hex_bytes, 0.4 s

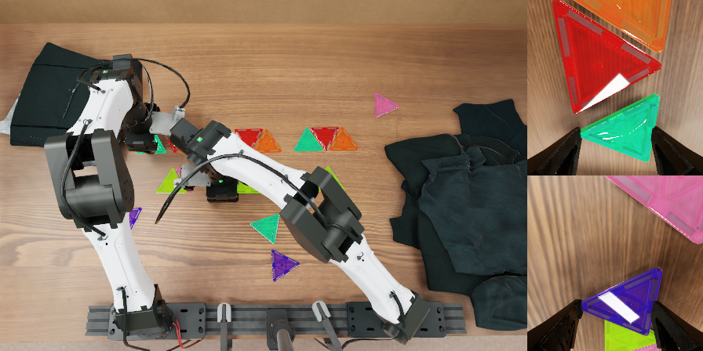R -86 881 270, 3 100 -2, -2 2 100, 62. L -277 884 393, 0 100 -2, 2 -2 -100, 62. Camera 899, 0 95 32, 100 0 0

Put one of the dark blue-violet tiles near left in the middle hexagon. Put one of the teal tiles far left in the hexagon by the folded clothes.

7DC8647C08008008006418358007FE800800800635
